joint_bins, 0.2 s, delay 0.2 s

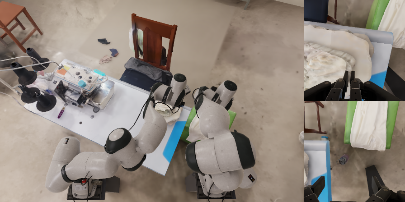R joints -54 -32 59 -162 46 135 -10, 352 -398 150, 3 6 -100, -42 -90 -7, 89. L joints 83 -66 -114 -81 -62 106 -8, 416 -178 105, -3 0 -100, -31 -95 1, 9. Camera -145 -40 1288, 46 1 -89, -1 -100 -2

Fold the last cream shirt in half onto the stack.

129 128 128 127 129 128 127 255 128 127 129 129 127 127 128 110
